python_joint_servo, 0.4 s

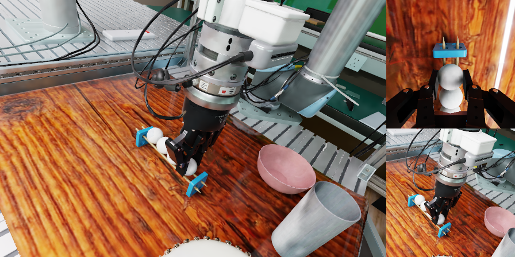R joints -3 -85 106 -111 -90 -91, 504 87 54, 0 0 -100, 100 -1 0, 36. Camera 753 242 364, -66 -45 -60, -67 71 21
arm.servo_j([-0.046, -1.483, 1.843, -1.929, -1.567, -1.584])
arm.gripper.move(0.036)

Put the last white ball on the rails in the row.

arm.servo_j([-0.050, -1.484, 1.845, -1.931, -1.567, -1.587])
arm.gripper.move(0.046)
